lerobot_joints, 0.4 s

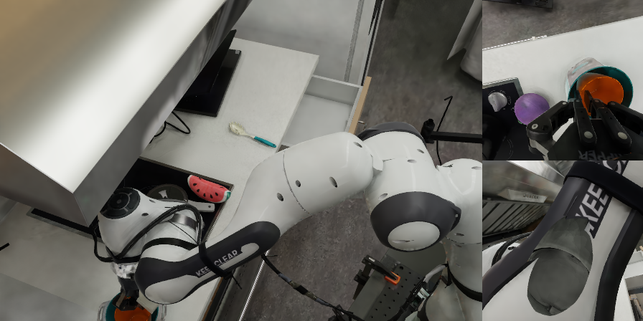R joints 28 28 8 -97 0 127 30, 549 402 270, -1 8 -100, -8 99 8, 13. Camera 113 606 1243, 40 -51 -76, -79 -62 0
{"j1.pos": 28.5, "j2.pos": 28.2, "j3.pos": 7.6, "j4.pos": -97.2, "j5.pos": 0.0, "j6.pos": 127.4, "j7.pos": 30.5, "grip.pos": 15}

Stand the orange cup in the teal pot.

{"j1.pos": 28.5, "j2.pos": 28.7, "j3.pos": 7.7, "j4.pos": -96.4, "j5.pos": 0.0, "j6.pos": 127.0, "j7.pos": 30.5, "grip.pos": 15}
